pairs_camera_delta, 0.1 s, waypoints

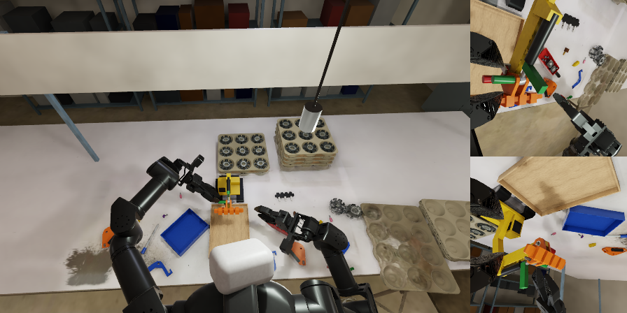R 108 266 1085, -77 -11 63, -40 -69 -61, 48. L -85 203 1112, 78 57 27, 2 40 -92, 34. Camera 1258, 0 -64 -77

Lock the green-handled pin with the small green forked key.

R: position x=+14 y=+6 z=+11 rotation rx=-0.3 ry=+0.2 rz=+0.1 grip=-1 | L: position x=+1 y=+0 z=-1 rotation rx=+0.3 ry=+0.2 rz=+0.0 grip=+1
